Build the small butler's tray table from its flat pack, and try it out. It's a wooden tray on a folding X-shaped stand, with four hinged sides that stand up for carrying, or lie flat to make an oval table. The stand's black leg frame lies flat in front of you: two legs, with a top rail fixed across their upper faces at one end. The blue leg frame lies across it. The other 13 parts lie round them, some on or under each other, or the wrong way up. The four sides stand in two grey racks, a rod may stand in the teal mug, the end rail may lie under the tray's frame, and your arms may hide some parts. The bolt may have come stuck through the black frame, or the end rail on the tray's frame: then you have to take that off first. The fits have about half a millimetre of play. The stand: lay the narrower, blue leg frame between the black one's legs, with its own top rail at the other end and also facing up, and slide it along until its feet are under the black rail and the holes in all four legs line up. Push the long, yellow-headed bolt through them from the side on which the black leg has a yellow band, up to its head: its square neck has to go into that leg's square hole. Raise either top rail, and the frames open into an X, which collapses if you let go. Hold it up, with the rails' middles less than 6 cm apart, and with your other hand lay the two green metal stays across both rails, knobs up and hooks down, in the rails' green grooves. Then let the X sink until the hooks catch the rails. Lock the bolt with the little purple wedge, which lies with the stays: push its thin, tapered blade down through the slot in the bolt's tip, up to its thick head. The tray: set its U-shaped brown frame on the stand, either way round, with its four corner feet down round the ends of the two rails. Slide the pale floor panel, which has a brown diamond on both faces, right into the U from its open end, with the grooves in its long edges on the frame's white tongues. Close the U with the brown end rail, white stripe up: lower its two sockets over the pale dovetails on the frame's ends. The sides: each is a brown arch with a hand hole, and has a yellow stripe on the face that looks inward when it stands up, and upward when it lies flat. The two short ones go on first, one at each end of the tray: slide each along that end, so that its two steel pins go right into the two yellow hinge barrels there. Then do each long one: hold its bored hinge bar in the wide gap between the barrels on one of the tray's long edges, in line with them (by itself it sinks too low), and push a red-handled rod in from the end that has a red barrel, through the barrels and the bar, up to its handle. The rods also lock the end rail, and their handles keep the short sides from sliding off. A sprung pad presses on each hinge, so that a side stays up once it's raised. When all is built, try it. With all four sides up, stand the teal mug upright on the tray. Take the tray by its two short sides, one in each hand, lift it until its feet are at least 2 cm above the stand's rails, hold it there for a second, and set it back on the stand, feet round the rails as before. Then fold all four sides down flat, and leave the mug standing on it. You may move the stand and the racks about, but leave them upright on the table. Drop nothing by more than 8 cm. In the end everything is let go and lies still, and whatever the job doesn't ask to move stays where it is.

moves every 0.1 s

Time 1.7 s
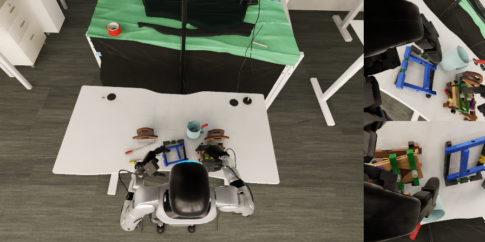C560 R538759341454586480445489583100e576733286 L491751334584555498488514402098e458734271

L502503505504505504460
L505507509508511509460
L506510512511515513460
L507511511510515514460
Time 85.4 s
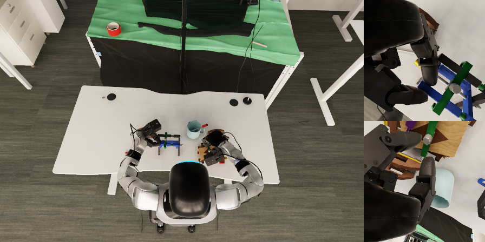C560 R548757359502600500421501561022e584719305 L478756360564568463503450414012e452721312

R504500500
R504500500
R503500500
R502499501
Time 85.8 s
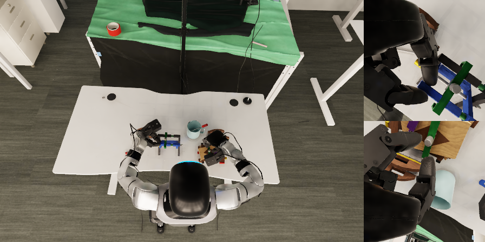C560 R549757358502600500422502562022e584719305 L478756360564568463503450414012e452721312

hold
hold
hold
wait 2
R500505500
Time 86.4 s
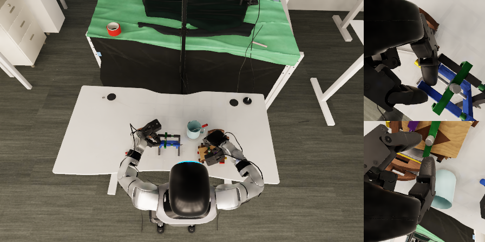C560 R549757359501600500422501562022e584719305 L478756360564568463503450414012e452721312

R500510500
R500513500
R498514498
R498512498
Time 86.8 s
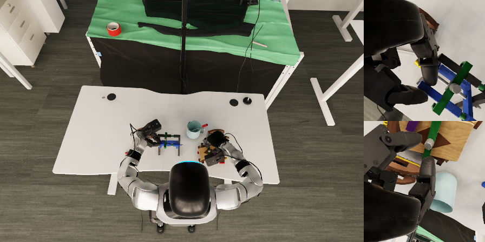C560 R550760359501600500422501563023e583720305 L478756360564568463503450414012e452721312

R498511498
R498511498
R498511498
R498509498
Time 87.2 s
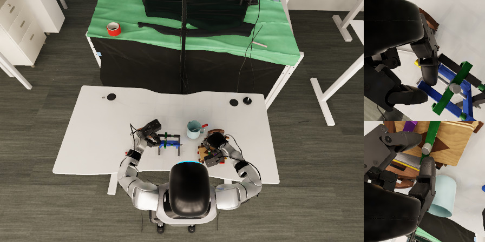C560 R550763359501600500422501563023e582721305 L478756360564568463503450414012e452721312

R498506498
R497504499
R497503499
R497502498
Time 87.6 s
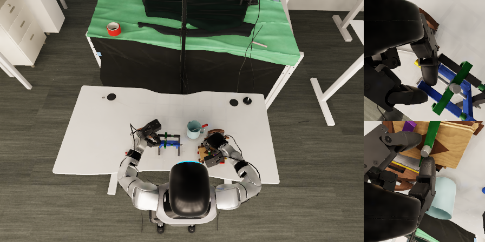C560 R550764359501600500422501563023e582721305 L478756360564568463503450414012e452721312

R497501499
R497501499
R498501499
hold
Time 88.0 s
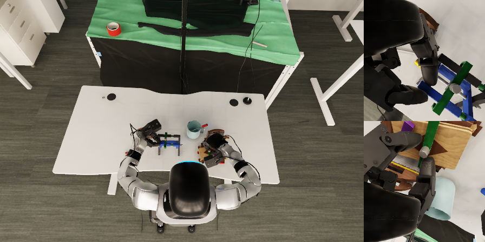C560 R550764359502600500422501563023e582722305 L478756360564568463503450414012e452721312

hold
hold
R499500500500501500476
R499500500500501500476
R499500500500501500484
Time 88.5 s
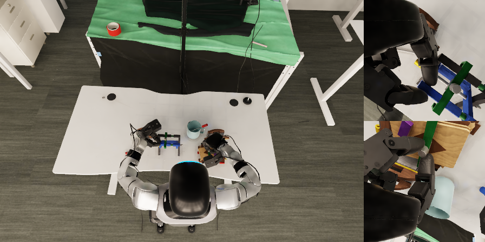C560 R549764359501600500422501562010e582722305 L478756360564568463503450414012e452721312

R501501500499500499494
R501500500499500500494
R501500499499500500494
hold
hold
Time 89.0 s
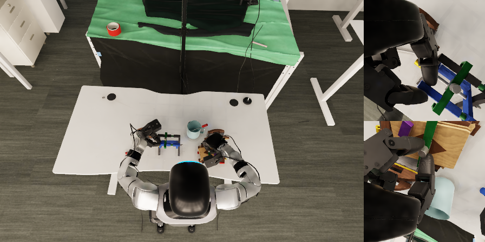C560 R549764359502600499422502563010e582722305 L478756360564568463503450414012e452721312

hold
hold
R501500501501496500494
R500500501501491500494
R500500501501487499494
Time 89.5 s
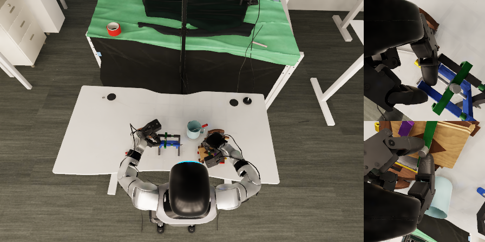C560 R549764359501600500418501558010e582721306 L478756360564568463503450414012e452721312

R501501500500485499494
R501501499500490499494
R502502499499495499494
R501498499
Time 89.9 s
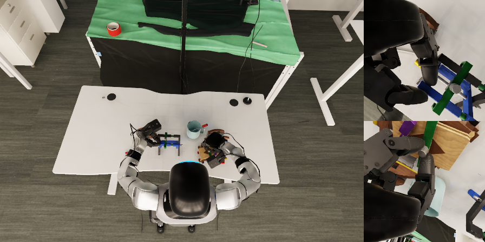C560 R549764359502600500413502549010e581719308 L478756360564568463503450414012e452721312

R501494500
R500490501
R499489501
R500492502
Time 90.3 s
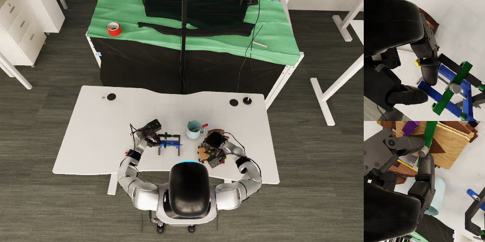C560 R549762358503600499412503548010e582719308 L478756360564568463503450414012e452721312

R499494502
R500497502
R500497502
R500498502
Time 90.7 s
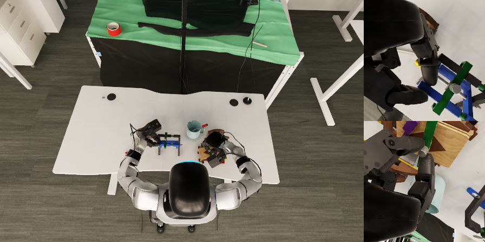C560 R549761359502600499412503548010e582718308 L478756360564568463503450414012e452721312

R501498502
R500499502
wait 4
R499487500
R498474500
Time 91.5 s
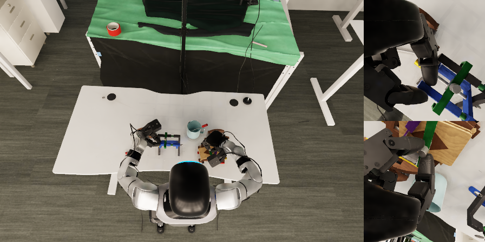C560 R549759359503600499413503549010e583718308 L478756360564568463503450414012e452721312

R493457500500501501494
R487448501
R475458503500504503494
R466473504499505504494
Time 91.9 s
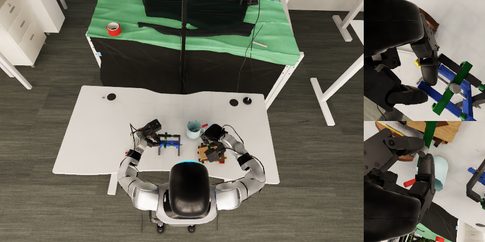C560 R544744360501600500414501551010e584715310 L478756360564568463503450414012e452721312

R466486504499506504494
R465493506499507502494
R464499506499507501494
R463501506499506501494
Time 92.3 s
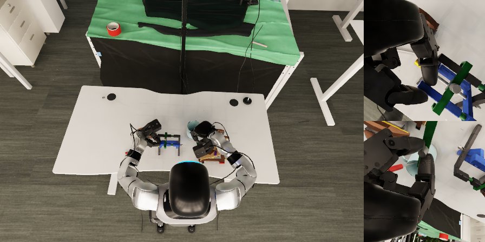C560 R530741362495600498418497557010e576719315 L478756360564568463503450414012e452721312

R464502506499507501494
R463502507499507501494
R465503507499507501494
R466503508499507500494
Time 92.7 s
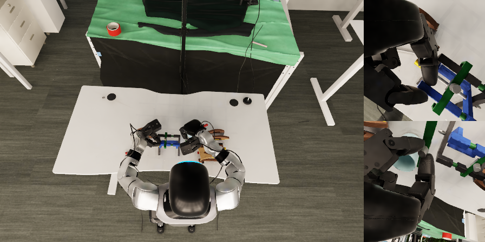C560 R517741364491599497423495563010e566722320 L478756360564568463503450414012e452721312

R467503507499507500494
R469503506500506500494
R478503504500505500494
R484506504501504499494
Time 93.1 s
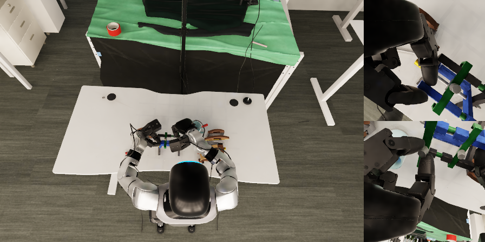C560 R507742366488599495428495569010e557723323 L478756360564568463503450414012e452721312

R485508503
R486509503502501499494
R488507502502501499494
R489505502
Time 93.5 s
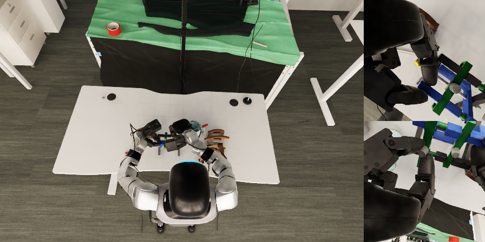C560 R503745367488599495430495571010e553723323 L478756360564568463503450414012e452721312

R490504501502500500494
R490504501
R490504500502500500494
R490505500
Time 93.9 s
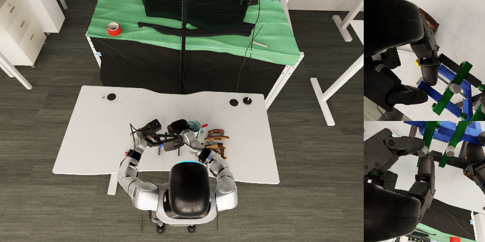C560 R501747368487599495432494573010e551723323 L478756360564568463503450414012e452721312

R493502500
R495501499
R496499499
R496499499
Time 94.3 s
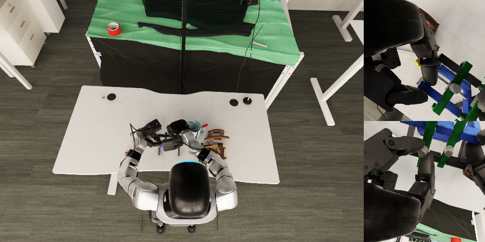C560 R500747368487599495432494573010e550724323 L478756360564568463503450414012e452721312

R496499498
R496498498
R497498499
R497498499
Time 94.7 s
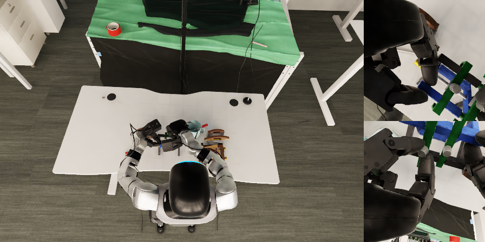C560 R500747368488599497431494572010e549724323 L478756360564568463503450414012e452721312

R498499499
hold
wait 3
R500502500
R500504500499499499494
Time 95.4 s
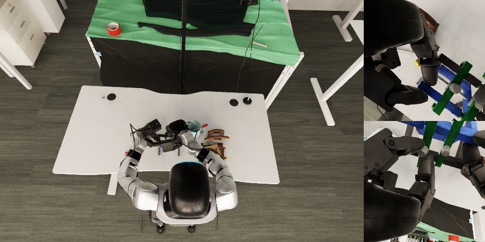C560 R499747368488599497431493572010e549724323 L478756360564568463503450414012e452721312

R500505499
R501507499498499499494
R501506499
R502507499498499500494
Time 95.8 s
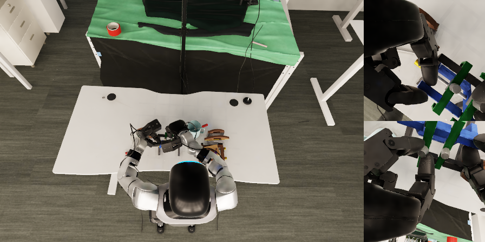C560 R499748368489599497430494571010e549724323 L478756360564568463503450414012e452721312

R503505499
R504505499
R506504500
R506503500
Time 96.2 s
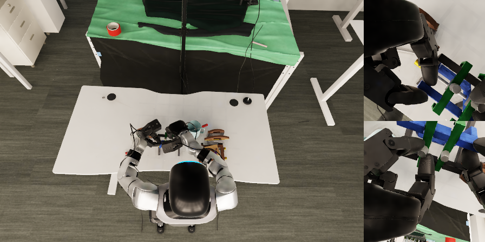C560 R500749367489599496429495570010e549724323 L478756360564568463503450414012e452721312

R504502500
R503502500
R502503500
R501503500
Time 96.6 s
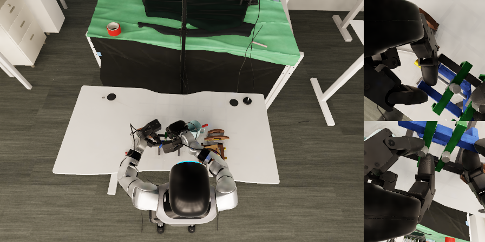C560 R500749367489599496428495570010e550724323 L478756360564568463503450414012e452721312

R501504501
R500505501
R501505501
R501503500
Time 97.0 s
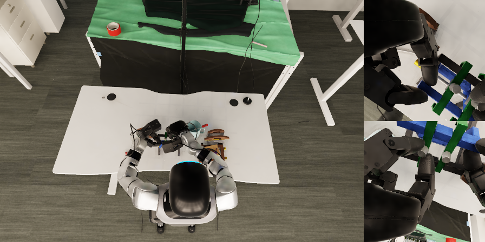C560 R500750367488599496429495570010e550724323 L478756360564568463503450414012e452721312

R501502500
R501502500
R501502500
R501502500
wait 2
R500501500500500500520
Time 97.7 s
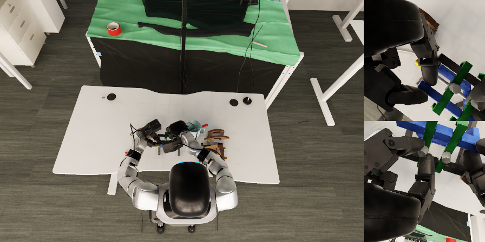C560 R500750368488599495429495570010e550724323 L478756360564568463503450414012e452721312

R500500500500500500520
R500500500500500500516
R499499500500500500511
R500492500500500500508
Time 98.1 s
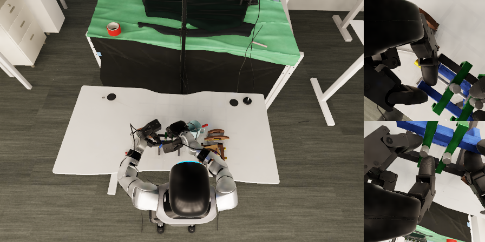C560 R500751367489599495429496571018e550724323 L478756360564568463503450414012e452721312

R501486500501500500507
R508480500501499500506
R515478501502500500505
R512484501501500500505
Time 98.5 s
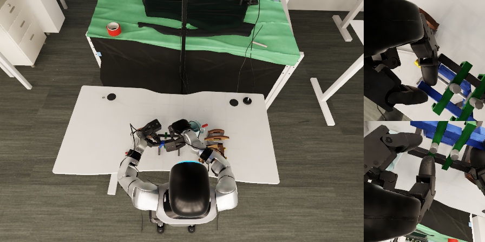C560 R503746367490599495429496571020e552723323 L478756360564568463503450414012e452721312

R503490500501499501505
R500496500500500501505
R499496501
R499497501
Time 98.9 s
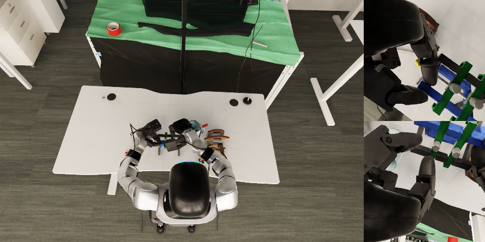C560 R504744367489599495429496570020e553723323 L478756360564568463503450414012e452721312

R499498501
R499498500
hold
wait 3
R512502497507497496500 L500501500501500499491
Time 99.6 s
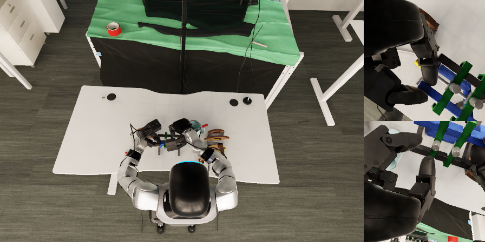C560 R504744367489599496429495570020e555723323 L478756360564568463503450414012e452721312

R524506494513495491500 L500502499502500499491
R532509491518493488500 L500503498503500499491
R530509489518491488500 L500503498504500500491
R530508489518491488500 L500504497504500500491
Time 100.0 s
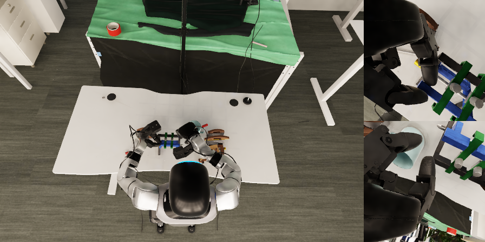C560 R515747365502599514423492564020e564724318 L478756359564569465503453412012e452722310

R529508489518491488500 L500504497504500500491
R529508489518491488500 L500504497504499500491
R530509489518491488500 L500504497504499500491
R530509489518491488500 L500504497504499500491
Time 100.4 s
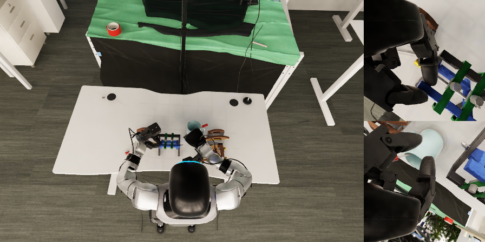C560 R527749361514593535417492555020e575723312 L478757359564570469503457410012e451723308

R531509488518491488500 L500504497504500500491
R531509488518491488500 L499504497504500500491
R531509488518491487500 L500505497505500500491
R531510489518491487500 L500505497505500500491
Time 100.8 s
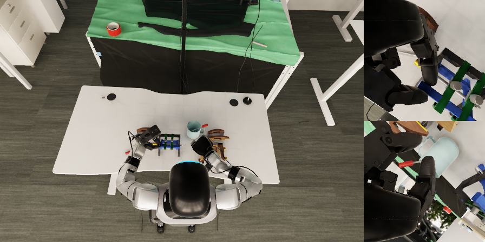C560 R538752357522580556411494544020e583721304 L478758358564572473502462407012e451725305

R532510489518492488500 L500505497505500500491
R531510489517493489500 L500504497504500500491
R528509491515494489500 L500504498503499500491
R523508492512495491500 L500504498503499500491
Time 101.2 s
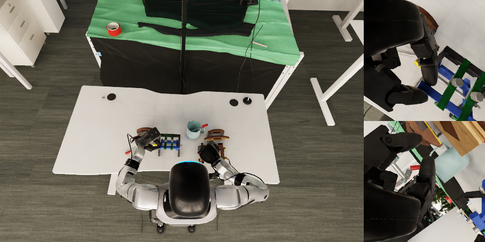C560 R547755354525564572407497535020e587718297 L478759357564573476503467406012e450726303

R516507494507497494500 L500503498
R514508494505498495500 L500502499
R514508494504498495500 L500502499
R515508493504498494500 L500502499
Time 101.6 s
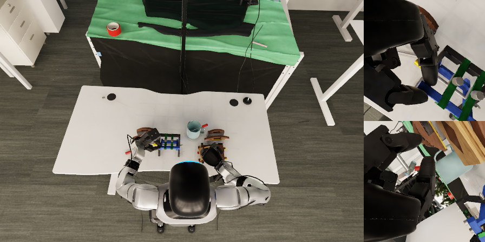C560 R551755353525557578405498532020e588718295 L478759357564573477503468405012e451726303

R514508493503499494500
R513508493503499495500 L500502499
R513508493502499495500
R513508493502499495500
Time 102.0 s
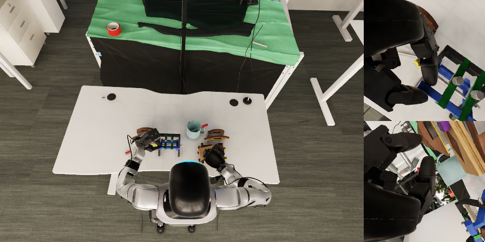C560 R553756353526551582405500530020e588718294 L478759357564573478503468405012e451726302

R511508493501499496500
R509507494
R506506494e502496501
R505506494
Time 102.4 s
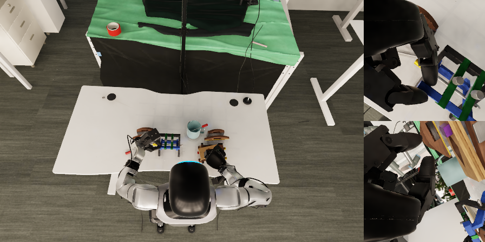C560 R554756352526548584404501528020e589718293 L478759357564573478503469405012e451726302

R505507494
R506508495497501499500
R505505497
R503503498
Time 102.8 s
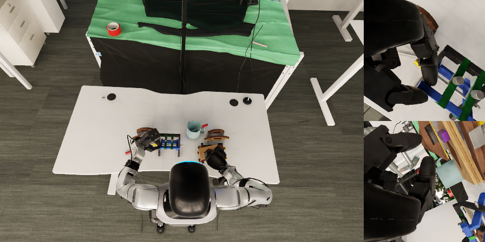C560 R556757351527550583404503529020e589717294 L478759357564573478503468405012e451726302

R501502498
hold
hold
hold
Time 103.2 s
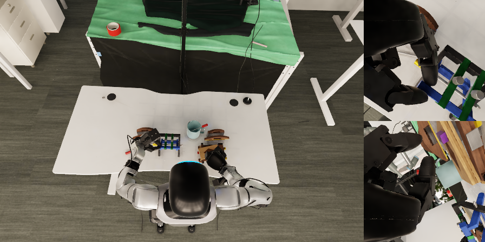C560 R556758351527550582404503529020e589717294 L478760357564573478503468405012e451726302

hold
R500504502
R501509504
R501511504
R500510505
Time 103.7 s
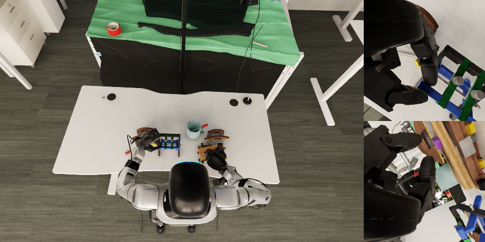C560 R556761352527550582404503529020e588719294 L478760357564573478503468405012e451726302

R500508504
R499507504
R499507504
R499507505
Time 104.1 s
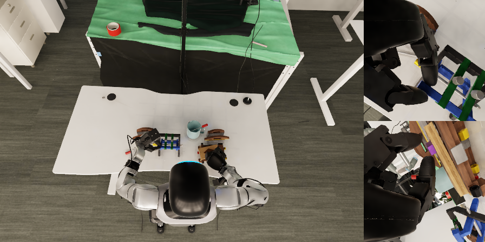C560 R557763353527550582404503529020e587721294 L478760357564573478503468405012e451726302

R499505504
R499503502
R498501501
R497500501e500499506
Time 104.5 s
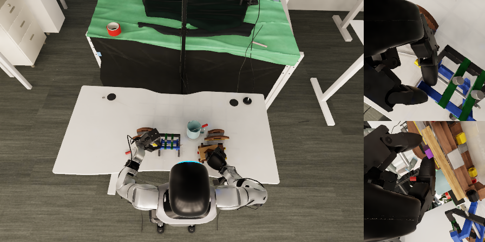C560 R557765353527550582404504529020e586721295 L478760357564573478503468405012e451726302

R497500501e500498506
R498500501
hold
hold
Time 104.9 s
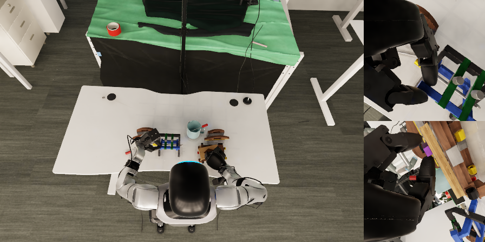C560 R556765353526550582404503529020e586721296 L478760357564573478503468405012e451726302

hold
R500500501500499500478
R500499501501499500478
R500499500501499500486
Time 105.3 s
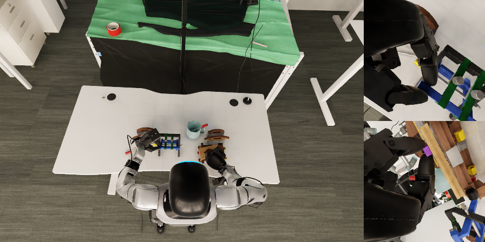C560 R556765353526550583404503529009e586721296 L478760357564573478503468405012e451726302

R500499500500500500495
R500500500500500500495
R500500500500500500495
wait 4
R499493500
